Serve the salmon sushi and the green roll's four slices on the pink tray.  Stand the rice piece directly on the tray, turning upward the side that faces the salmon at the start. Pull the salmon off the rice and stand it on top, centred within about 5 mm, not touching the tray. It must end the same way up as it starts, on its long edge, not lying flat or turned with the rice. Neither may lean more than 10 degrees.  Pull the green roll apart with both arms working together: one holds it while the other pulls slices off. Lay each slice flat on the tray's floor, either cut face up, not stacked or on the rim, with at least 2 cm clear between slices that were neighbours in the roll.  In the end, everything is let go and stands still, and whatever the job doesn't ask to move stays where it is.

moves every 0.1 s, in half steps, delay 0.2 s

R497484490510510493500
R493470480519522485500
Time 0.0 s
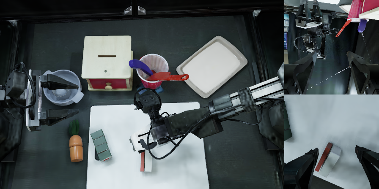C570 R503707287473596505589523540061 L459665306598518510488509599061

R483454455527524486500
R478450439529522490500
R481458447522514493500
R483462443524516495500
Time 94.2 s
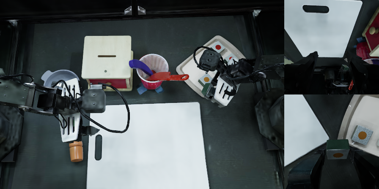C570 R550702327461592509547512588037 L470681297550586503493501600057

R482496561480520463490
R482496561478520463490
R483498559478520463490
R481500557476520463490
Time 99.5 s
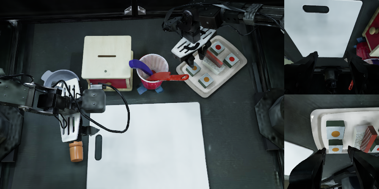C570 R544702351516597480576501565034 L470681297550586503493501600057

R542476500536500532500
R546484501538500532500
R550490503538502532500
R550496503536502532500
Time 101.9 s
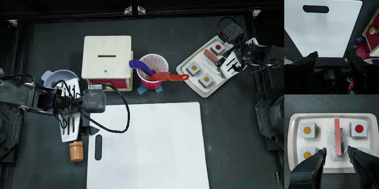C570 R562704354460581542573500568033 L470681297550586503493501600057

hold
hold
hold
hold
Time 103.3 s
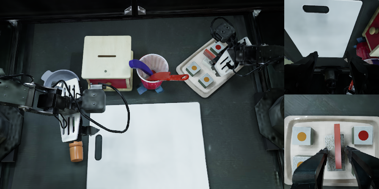C570 R560710358460583540572501570029 L470681297550586503493501600057

R498498502504498500472
R498500500502498500472
R496498500502500502485
R500500500502500500492
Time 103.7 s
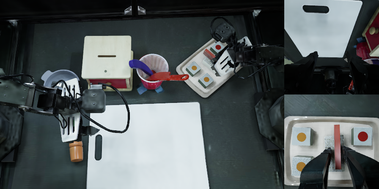C570 R559710359460582540571501570012 L470681297550586503493501600057

R500500500502500500492
R498500498502500500492
R498492500
R498484500
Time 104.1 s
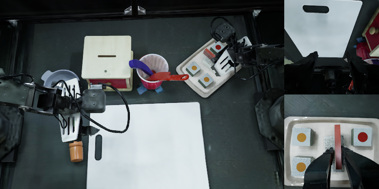C570 R559710359460582541571500570009 L470681297550586503493501600057

R504482492
R507482484498500502492
R509488480
R513498477494502502492
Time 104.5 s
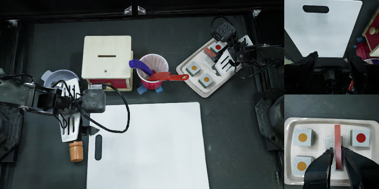C570 R559708359459581542570498571009 L470681297550586503493501600057

R513504479494502502492
R511506485494502502492
R511508489
R509508490
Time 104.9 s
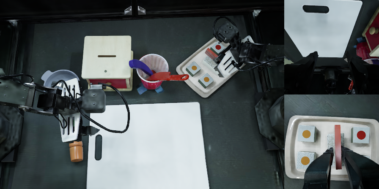C570 R560706356458581541569499572009 L470681297550586503493501600057

R510506493
R508506494
R510508495
R508506496
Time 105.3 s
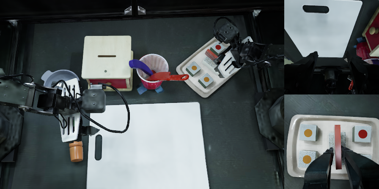C570 R560706356458581540570501572009 L470681297550586503493501600057

R506504498
hold
hold
hold
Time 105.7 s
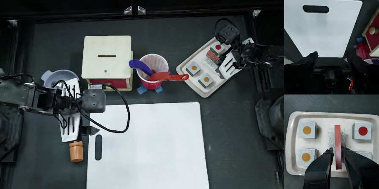C570 R561707355458582540570501572009 L470681297550586503493501600057

R500506500
R502512498
R502518498
R500520498
R500516498
R500510498
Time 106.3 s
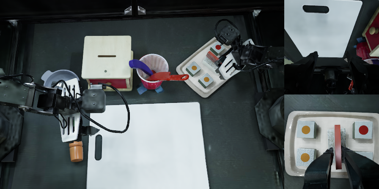C570 R561708355458582540570502571009 L470681297550586503493501600057

R500506498
hold
R500504498
R498504498
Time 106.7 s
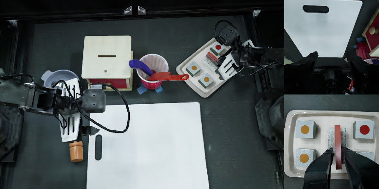C570 R561709355458582539570502571009 L470681297550586503493501600057

R500502498502500498517
R498502498502500498517
R500500498502500498514
R498500498
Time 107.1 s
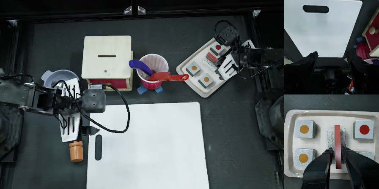C570 R561710355458582540570501571017 L470681297550586503493501600057

hold
hold
hold
R500492500500500500507
